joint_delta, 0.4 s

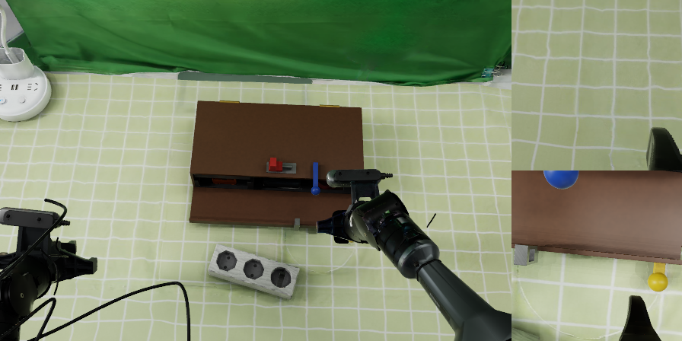R joints 28 100 -67 -8 47 26, 342 -140 90, 24 3 -97, 13 -99 0, 35. L joints 13 55 -40 -11 45 20, 246 332 172, 56 0 -83, 1 -100 1, 23. Camera 11 9 1027, 42 3 -91, 7 -100 0

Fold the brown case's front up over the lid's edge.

R486518521509472489501 L500500500500500500501
